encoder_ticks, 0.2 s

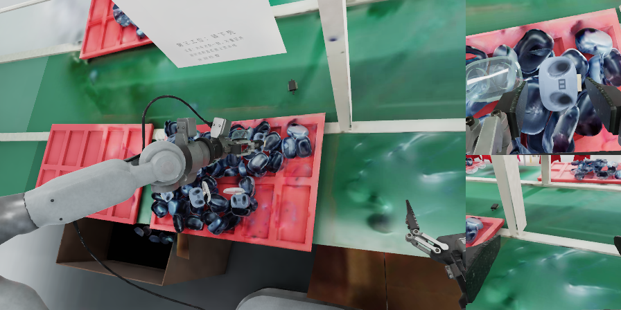R joints -101 63 74 133 41 -32 -26, 416 -337 202, 92 25 -29, 26 -97 -1, 100. L joints 125 53 -75 -104 -150 13 -21, 556 68 99, 40 -37 -84, -21 -93 31, 53. Camera 304 -200 861, 25 38 -89, 11 -93 -36
902,2765,2887,3560,2510,1685,1747,100,3471,2647,1200,865,345,2191,1807,53

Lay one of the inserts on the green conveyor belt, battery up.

902,2765,2887,3560,2510,1685,1747,100,3493,2665,1197,884,350,2182,1816,53
